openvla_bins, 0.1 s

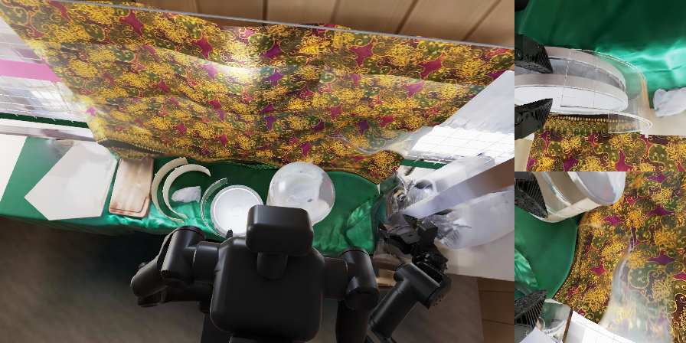R 498 167 1160, -22 -54 81, 97 -20 13, 95. L -123 290 1434, 19 -69 70, 11 -69 -71, 36. Camera 1500, 2 -34 -94

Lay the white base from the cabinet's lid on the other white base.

128 128 128 128 128 128 255 127 130 128 128 128 128 96
